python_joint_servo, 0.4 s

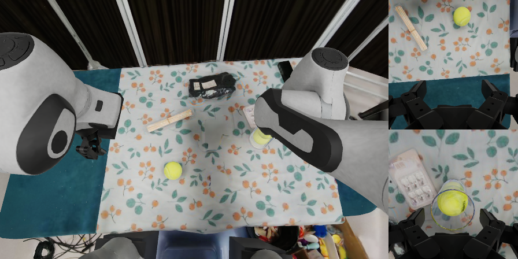R joints -2 -2 3 -141 0 139 46, 473 -241 175, 0 0 -100, -100 0 0, 85. L joints 0 -40 -1 -152 1 114 45, 341 247 320, 3 2 -100, -100 2 -3, 85. Camera 169 -2 851, 36 3 -93, 8 -100 -1
right.servo_j([-0.032, -0.043, 0.051, -2.464, 0.005, 2.422, 0.801])
right.gripper.move(0.085)
left.servo_j([-0.003, -0.700, -0.020, -2.656, 0.010, 1.983, 0.784])
left.gripper.move(0.085)

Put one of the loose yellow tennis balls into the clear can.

right.servo_j([-0.031, -0.155, 0.049, -2.401, 0.011, 2.245, 0.796])
